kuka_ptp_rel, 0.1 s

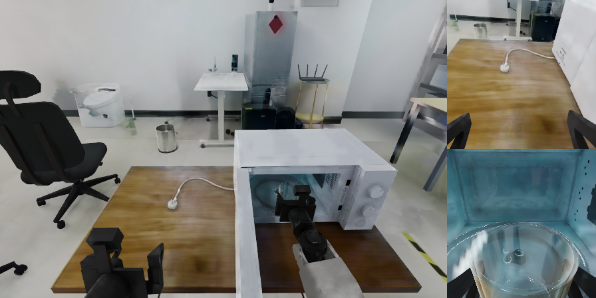R joints -10 -5 10 97 -6 -17 -11, 732 -170 113, 100 -1 -2, -1 -100 0, 74. L joints -18 11 5 -148 24 54 -10, 444 230 221, 96 -9 -26, -7 -99 7, 89. Torso joints -450. Base. Camera 148 60 615, 88 -1 -48, -1 -100 0

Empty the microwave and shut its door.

R: PTP_REL {A1 1.99, A2 -0.20, A3 0.00, A4 2.23, A5 0.00, A6 -0.45, A7 -0.23}
R: GRIP(58.0)
L: PTP_REL {A1 1.23, A2 1.89, A3 -0.47, A4 0.00, A5 4.21, A6 -0.17, A7 -2.60}
L: GRIP(89.2)
